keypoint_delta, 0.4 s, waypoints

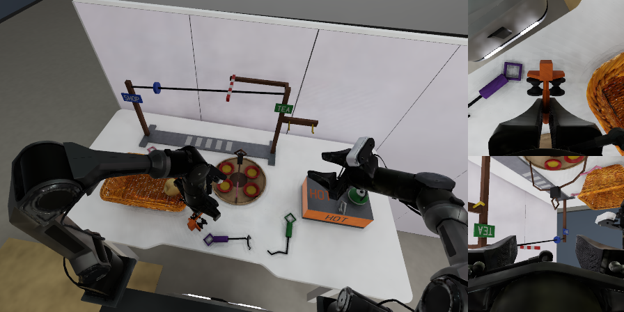R 233 474 351, -68 43 59, -65 2 -76, 69. L -87 645 303, -3 100 -3, -76 -1 65, 6. Camera 758, 2 78 62, 100 -3 0

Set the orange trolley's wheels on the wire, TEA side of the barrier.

R500500500497500496503500503 L501492501506500496496500504
